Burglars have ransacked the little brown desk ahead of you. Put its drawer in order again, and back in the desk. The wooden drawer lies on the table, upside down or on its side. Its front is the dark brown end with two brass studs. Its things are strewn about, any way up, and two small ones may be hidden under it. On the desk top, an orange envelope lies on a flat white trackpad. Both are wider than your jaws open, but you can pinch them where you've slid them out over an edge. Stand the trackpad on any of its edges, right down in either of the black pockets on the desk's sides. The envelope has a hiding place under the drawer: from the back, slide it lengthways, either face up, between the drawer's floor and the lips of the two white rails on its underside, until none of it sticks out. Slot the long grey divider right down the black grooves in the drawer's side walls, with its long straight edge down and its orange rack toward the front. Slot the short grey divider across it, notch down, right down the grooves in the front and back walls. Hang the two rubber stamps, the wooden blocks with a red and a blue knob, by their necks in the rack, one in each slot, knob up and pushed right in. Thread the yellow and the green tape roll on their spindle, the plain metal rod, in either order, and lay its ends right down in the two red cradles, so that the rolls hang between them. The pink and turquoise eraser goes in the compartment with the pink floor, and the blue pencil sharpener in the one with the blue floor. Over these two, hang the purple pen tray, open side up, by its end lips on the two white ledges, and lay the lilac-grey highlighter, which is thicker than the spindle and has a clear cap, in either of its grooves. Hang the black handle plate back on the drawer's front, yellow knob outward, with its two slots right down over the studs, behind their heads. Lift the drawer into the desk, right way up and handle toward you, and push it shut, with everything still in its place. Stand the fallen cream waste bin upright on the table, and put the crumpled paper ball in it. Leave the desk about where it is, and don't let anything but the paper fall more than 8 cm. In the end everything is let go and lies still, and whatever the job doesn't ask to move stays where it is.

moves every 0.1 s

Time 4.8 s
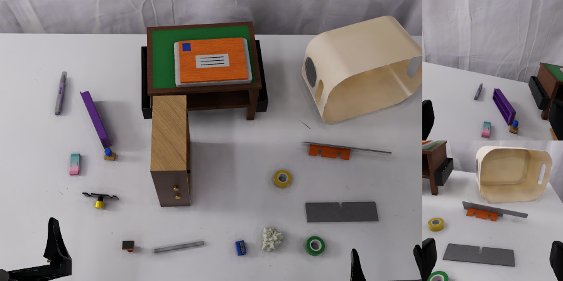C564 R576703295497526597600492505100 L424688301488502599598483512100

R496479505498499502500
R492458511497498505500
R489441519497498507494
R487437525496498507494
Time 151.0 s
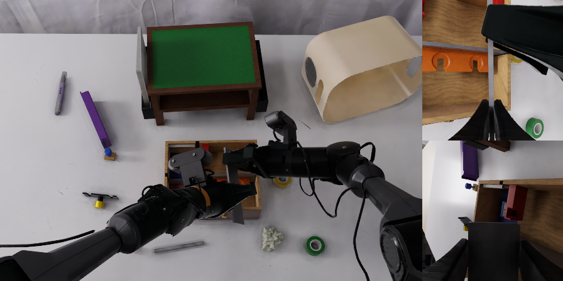C564 R511717344416549524552584514043 L512717326548578540585447503004

hold
hold
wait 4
R500500500500500500516
R500500500500500500516
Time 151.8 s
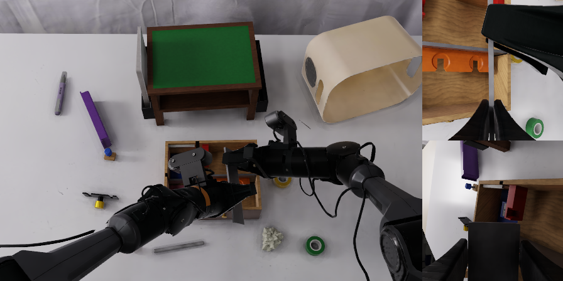C564 R511717344416548524552584514051 L512717326548578540585447503004

R500500500500500500515
hold
R507497499
R514493497
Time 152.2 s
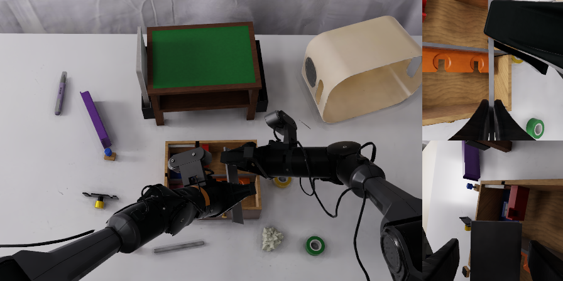C564 R512716344415548524552584515060 L512717326548578540585447503004

R525489490499502499500
R533489483496503499500
R534494473492505498506 L495496503498501505496
R531498466488507498506 L490492506497501510496
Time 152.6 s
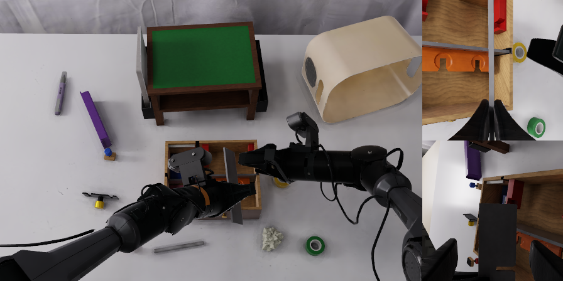C564 R521711338417549526553584511064 L511716326546580539586449503004

R527501465487509498500 L486489508496501513496
R526501467484511499505 L481489511496501516496
R526500469482513498505 L478490513495501519496
R520499481481515498508 L475494513494501522496
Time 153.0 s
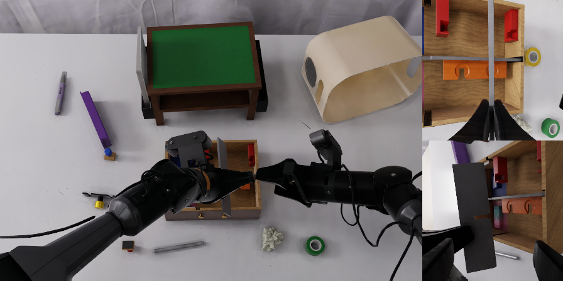C564 R529708328420553528553584492071 L506712330533588534593464503004

R513499492480515498506 L473497513494501523496
R505500508480516497507 L473502513494501523496
R501501519481515497505 L474505512495501521496
R499500520487512497500 L480505509496500516496
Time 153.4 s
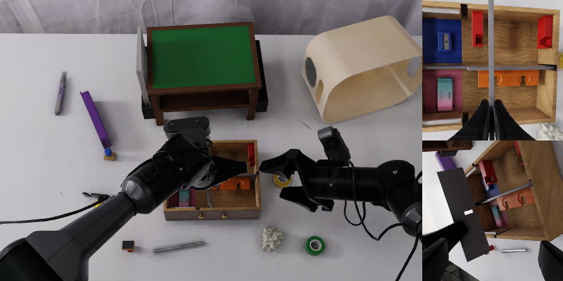C564 R530706330425560529551580467079 L499712334513595528599485503004

R500504512492508498500 L482506508497501514496
R502507506495504498500 L485507508497501512496
R502507504497502498500 L486508508498501512496
R502507503498502498500 L489505506499500508496
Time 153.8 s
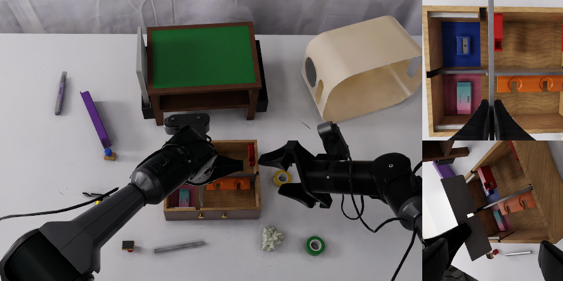C564 R530705331426561529550578462079 L496714335503597525600496503004

R502507503 L493505504500500505496
R502507503 L496506503500500503496
R502506502 L497508502
R502503501 L497510502
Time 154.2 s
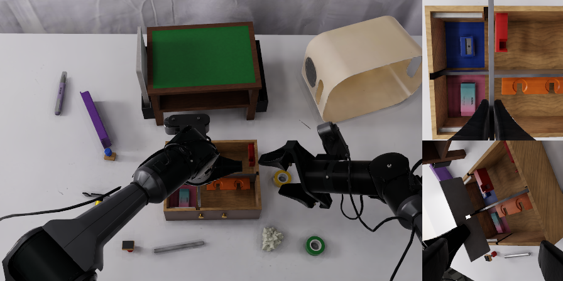C564 R530707332428563529550577460079 L495716336501597525600498502004

R501502501 L498511502
L498509502
L497506502
L497504502
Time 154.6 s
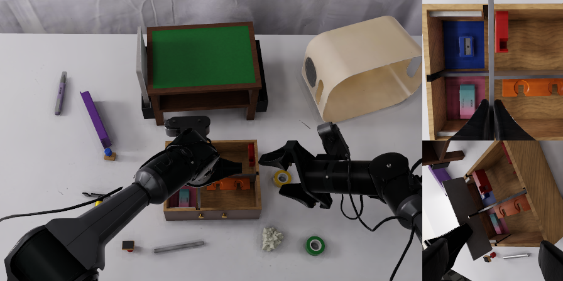C564 R530707332428563529551576460079 L495718336501597525600498502004

L497503501
L497503502
L497502502
L498502501
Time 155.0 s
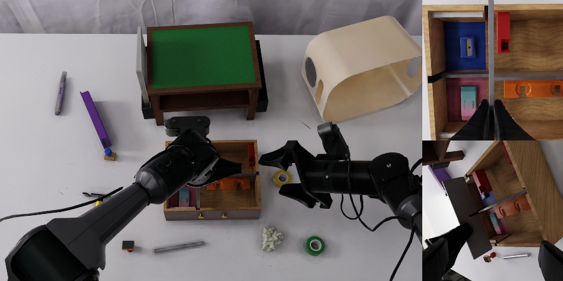C564 R530707332428563529551576460079 L495718336500597525600499502004

hold
hold
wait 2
L500502500
L499504501
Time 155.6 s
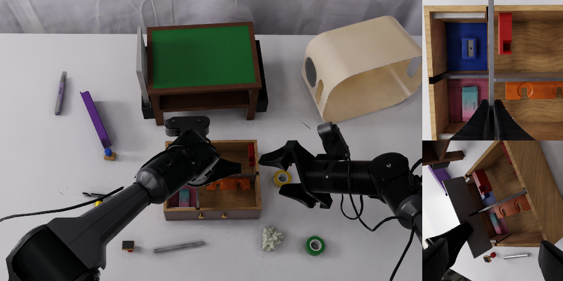C564 R530707332428563529551576460079 L494719336500597525600500502004

L499505501
L499506501
L500506501
L500506501
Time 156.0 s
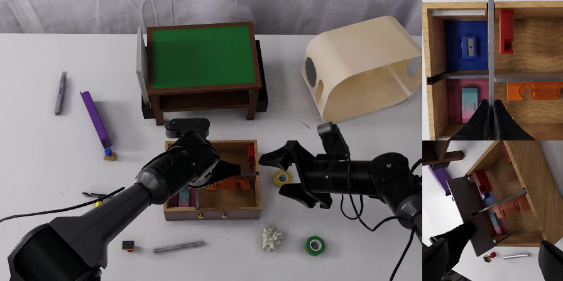C564 R530707332428563529551576460079 L494720336499597525600500502004

L500508501
L500508501
L501508501
L501508500
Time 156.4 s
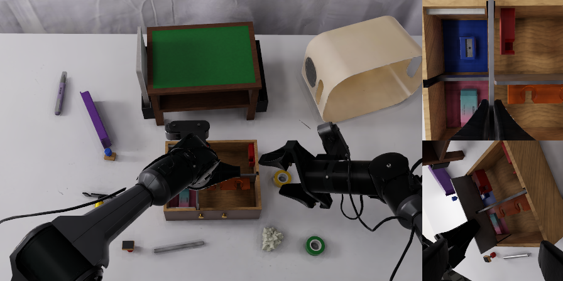C564 R530707332428563529551576460079 L494723336499597525600500502004

L501509500
L501508500
L501508500
L500508500
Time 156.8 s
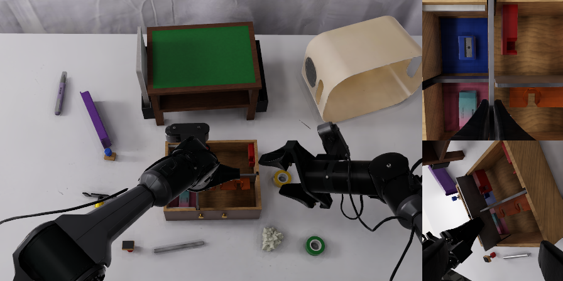C564 R530707332428563529551576460079 L494725336499597525600500502004

L500508500
L501508500
L501509500
L501508500
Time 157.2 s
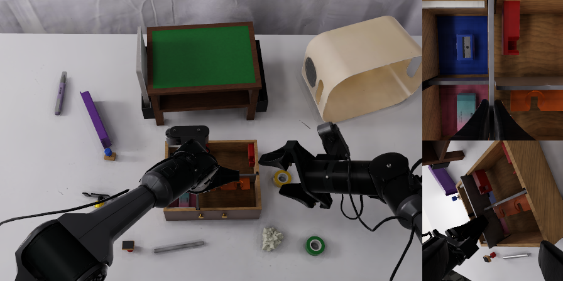C564 R530707332428563529551576460079 L494728336499597525600500502004

L500508500
L500508500
L500508500
L501508500
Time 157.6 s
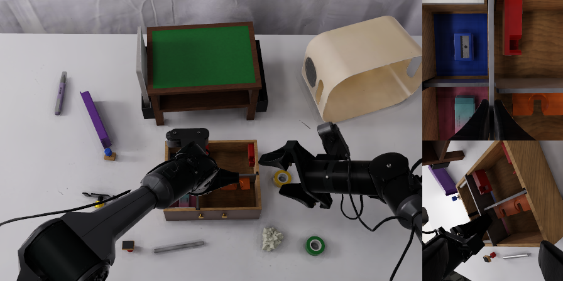C564 R530707332428563529551576460079 L494730336499597525600500502004

L501509500
L500508500
L500505500
L500503500
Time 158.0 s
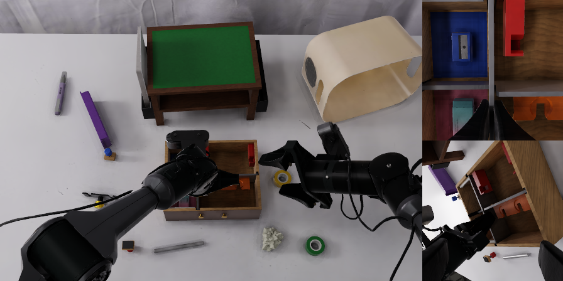C564 R530707332428563529551576460079 L494732337499597525600500502004

L500502500
hold
L500502500
L500502500
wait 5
L501501499499500500514
L501501499499500500511
L500501500500500500507
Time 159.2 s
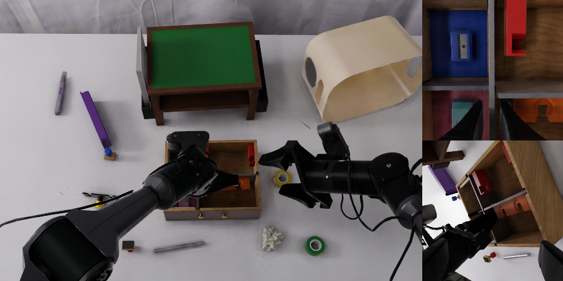C564 R530707332428563529551576460079 L494733337499597525600500503015

L501498500
L501497500
L500497500
L500497500
L500489498
L500481495
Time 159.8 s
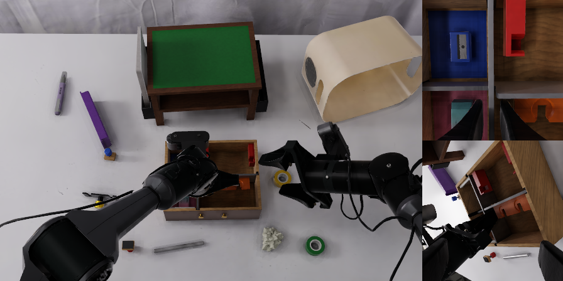C564 R530707332428563529551576460079 L494733337499597525600500503015

L493468496
L489460497
L478465505501502500507
L469474511502503500507
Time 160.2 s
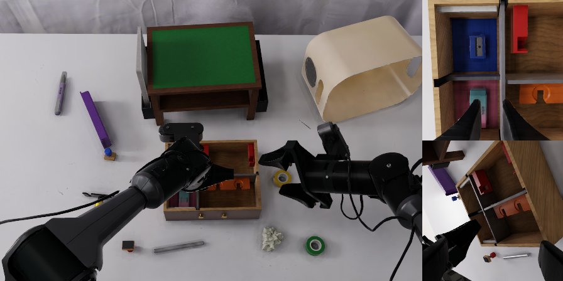C564 R530707332428563529551576460079 L490722337499597526600501501019

L462483515502504500500
L460491515502504500500
L460495516502504499500
L461496517503504499500
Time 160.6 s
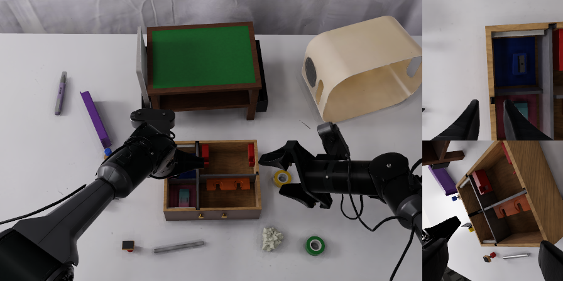C564 R530707332428563529551576460079 L476720342499596527600502497021

L462498517503504499507
L462500517503505499507
L462501517503505499500
L462504517503505499500
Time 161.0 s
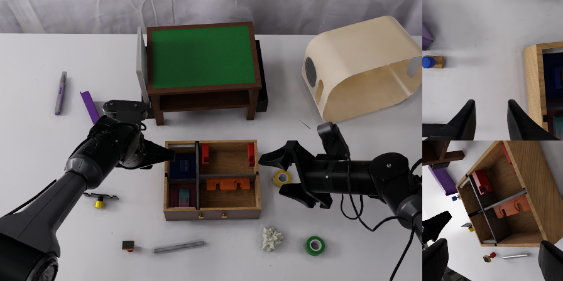C564 R530707332428563529551576460079 L462721347501596529600502493027

L463506517504504498500
L466507516504504498500
L477505512503503499500
L482508510502502499509
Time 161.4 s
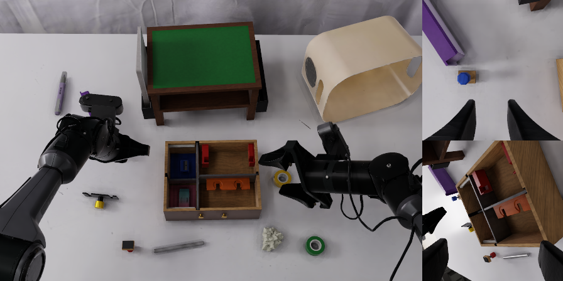C564 R530707332428563529551576460079 L451722352503595532599501489027

L485511508501502499509
L486514506
L487513506
L490510505
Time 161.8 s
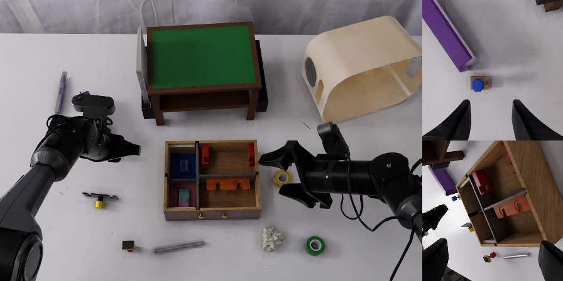C564 R530707332428563529551576460079 L447725354504594533599501487035

L492508504501500500500
L493508504
L494508504
L493508504500501499500
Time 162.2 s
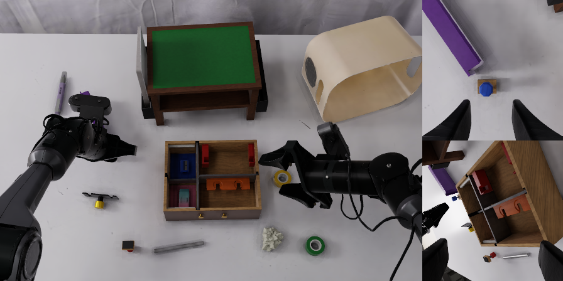C564 R530707332428563529551576460079 L444727355504594534599501486035

L494507503
L496506502
L498504501
L499503500
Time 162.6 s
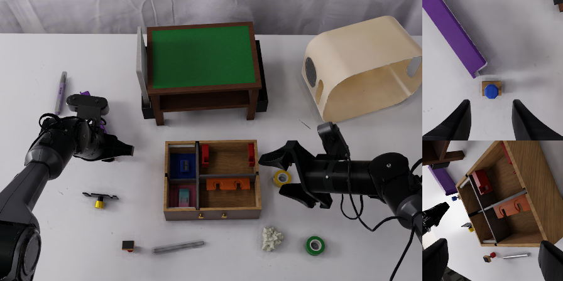C564 R530707332428563529551576460079 L443728356504594534599501485035

L500503500
L500503500
L500503501
L500502501
hold
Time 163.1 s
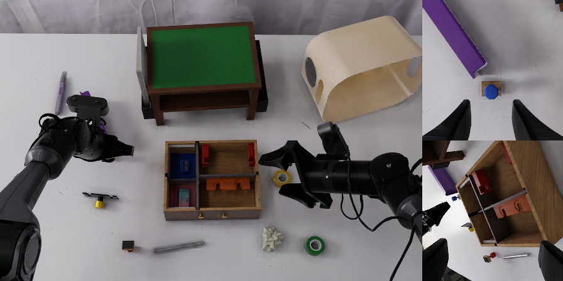C564 R530707332428563529551576460079 L443729356505594534599500485035

hold
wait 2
L501506503
L502511505
L502514506
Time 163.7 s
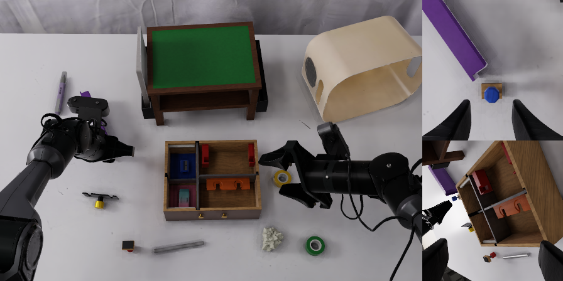C564 R530707332428563529551576460079 L443731356505594533599500486035

L502509504
L503506504
L503506504
L503507504
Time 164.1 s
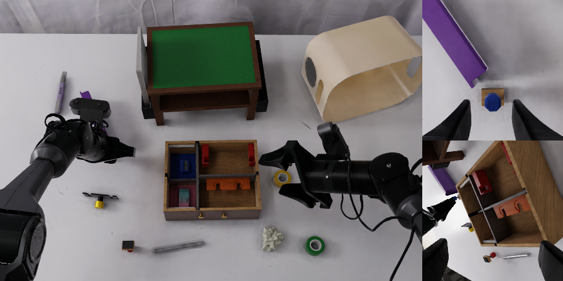C564 R530707332428563529551576460079 L443735357505594533599500486035

L503507504
L503506505
L503505505
L503502504
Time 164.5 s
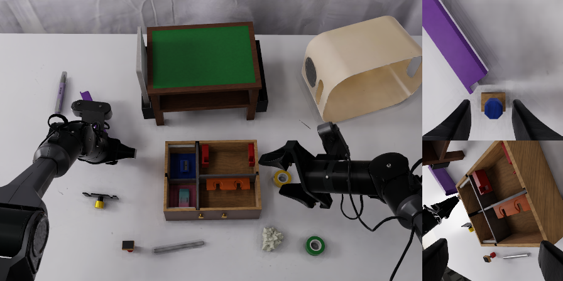C564 R530707332428563529551576460079 L443738358505594533599500486035

L503499504
L503497503
L503497503
L503497503
L503497503
L503497503
L502497502
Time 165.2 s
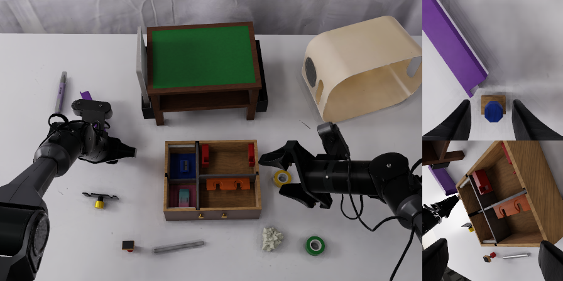C564 R530707332428563529551576460079 L443738358505594533599500486035

L502498501501500500464
L501499500501499500464
L500499500500499500480
L500500500500500500486
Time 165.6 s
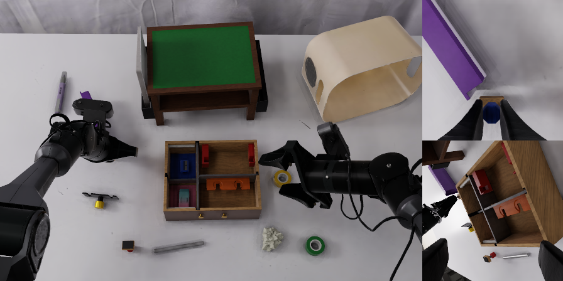C564 R530707332428563529551576460079 L444737359505594534599500486015

L499500499500500501486
L499500499500500501486
hold
hold
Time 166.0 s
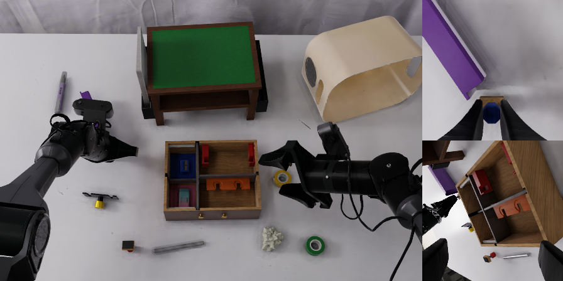C564 R530707332428563529551576460079 L444737359505594534599500487015

hold
hold
L499491499
L499482499
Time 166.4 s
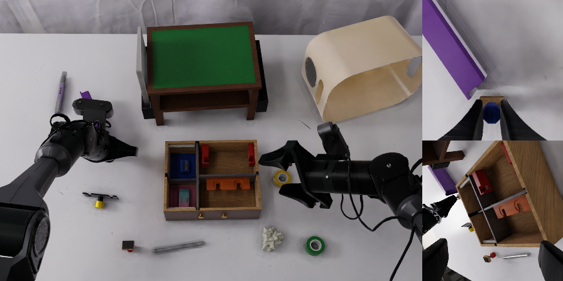C564 R530707332428563529551576460079 L443737359504594534599500486015

L500474498
L502470499
L509459495504499499490
L517450491507498498490
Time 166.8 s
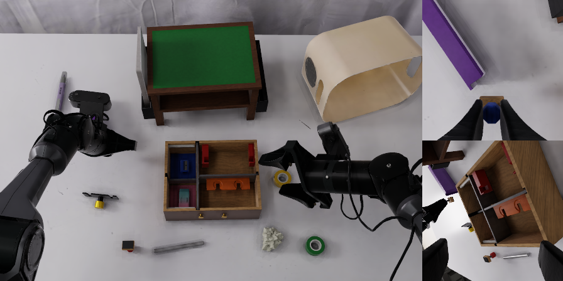C564 R530707332428563529551576460079 L445726358505593537599500487015

L524442488510498496490
L526442485510498496490
L527444482510498495490
L528445481510498494490
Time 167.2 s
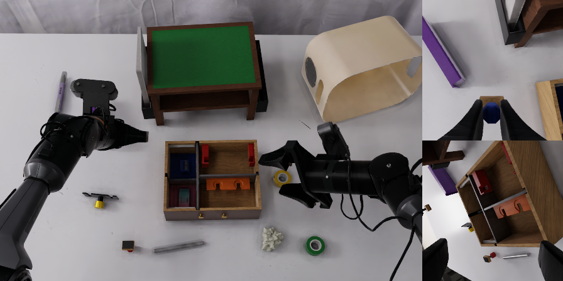C564 R530707332428563529551576460079 L455705355509586550599497488015

L531447480510498493490
L533448479509498492490
L534459480506497492490
L534467482504497492490
